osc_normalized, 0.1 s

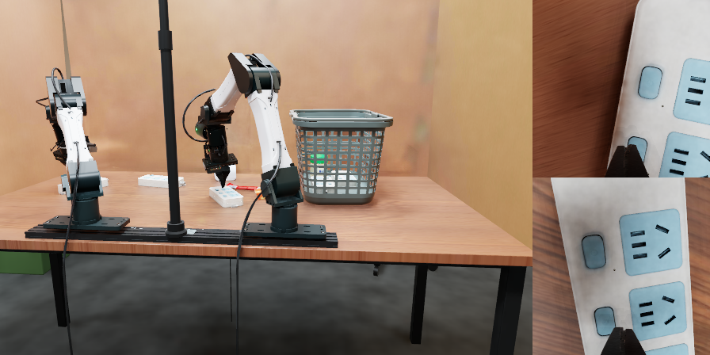R 333 -34 58, 25 -5 -97, 36 -92 14, 0. L 457 526 61, 34 1 -94, -32 -94 -12, 0. Camera -954 -287 381, 97 8 -22, 9 -100 0

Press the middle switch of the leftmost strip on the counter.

[0.000, 0.000, 0.000, 0.000, 0.000, 0.000, 1.00, -0.002, -0.001, -0.002, -0.003, 0.004, -0.001, 1.00]
